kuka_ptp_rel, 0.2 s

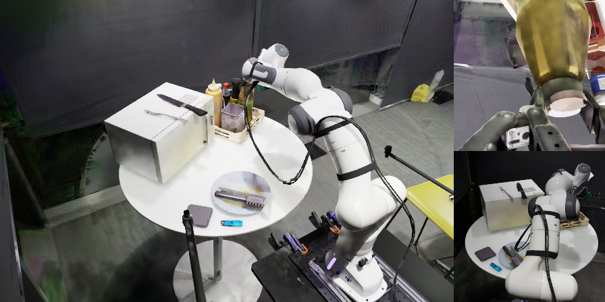R joints 4 46 -20 -64 37 148 -32, 904 -131 245, 67 4 -74, -6 100 0, 36. Camera -372 732 1031, 67 -39 -63, -50 -86 0

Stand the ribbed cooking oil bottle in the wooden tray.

PTP_REL {A1 -0.05, A2 0.00, A3 0.08, A4 0.01, A5 -0.09, A6 0.00, A7 0.05}
GRIP(0.0)
